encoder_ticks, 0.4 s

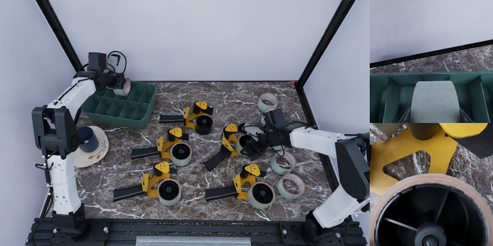R joints 20 99 51 -18 -17 -29, 337 -233 34, 29 41 -86, 78 -62 -3, 94. L joints -6 129 113 -29 5 6, 608 340 150, 70 -14 -70, -19 -98 0, 48. Camera -121 12 860, 57 3 -82, 2 -100 -2
2280,3173,2634,1848,1850,1713,94,1976,3518,3337,1724,2101,2112,48

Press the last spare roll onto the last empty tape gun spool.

2280,3161,2638,1827,1846,1716,95,1977,3485,3401,1655,2106,2109,32
